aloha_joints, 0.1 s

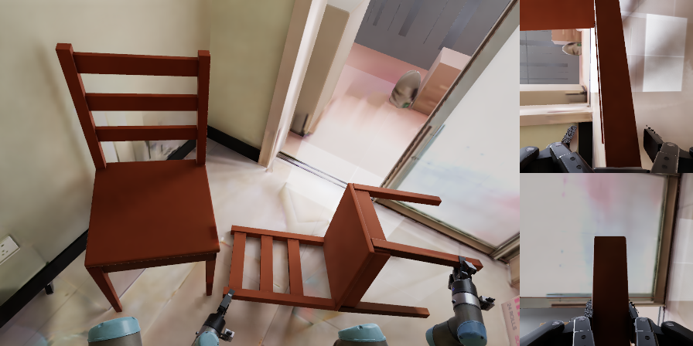R joints 12 -66 86 -185 -40 -104, 483 -948 468, 88 -44 -17, -18 4 -98, 35. L joints 20 -68 122 -40 48 82, 482 -109 96, 87 -45 -19, -16 10 -98, 73. Camera -10 8 1447, 66 -15 -74, -5 -99 16
[0.346, -1.188, 2.138, -0.705, 0.836, 1.424, 0.84, 0.209, -1.159, 1.508, -3.232, -0.690, -1.815, 0.39]

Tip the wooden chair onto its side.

[0.313, -1.221, 2.179, -0.698, 0.804, 1.410, 0.84, 0.209, -1.161, 1.507, -3.233, -0.689, -1.815, 0.28]
